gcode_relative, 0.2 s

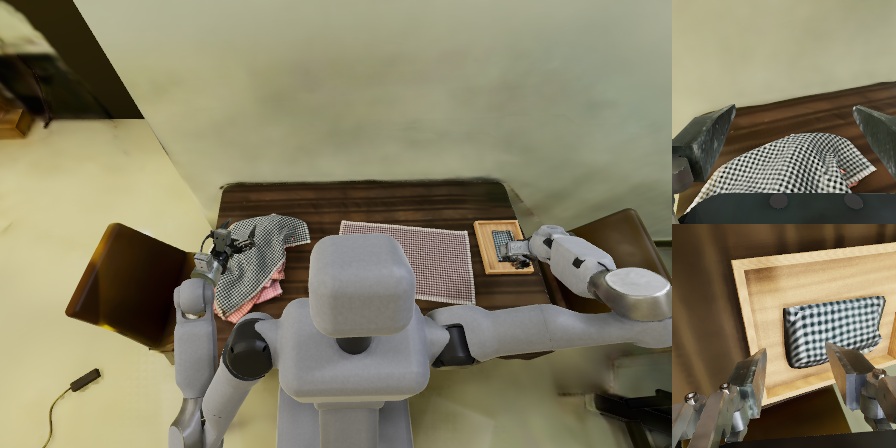R 355 -607 78, 30 -14 -95, 95 2 30, 48. L 423 329 234, 93 -26 -26, -28 -96 -1, 88. Camera -162 43 1214, 51 -2 -86, -2 -100 1

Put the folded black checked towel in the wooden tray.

T1 G91 G1 X-6.0 Y2.7 Z20.2 A0.0 B0.0 C0.0 S70.3
